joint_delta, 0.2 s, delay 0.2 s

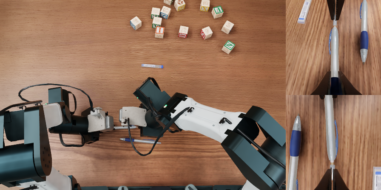R joints 48 107 57 -22 -17 -40, 219 53 22, -2 40 -92, 100 0 -2, 5. L joints 8 102 33 -28 52 98, 214 149 16, 5 -80 -60, -100 -8 2, 11. Camera 30 54 898, 32 -1 -95, -1 -100 0

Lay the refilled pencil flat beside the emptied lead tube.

R500500500500500500497 L500500500500500500498
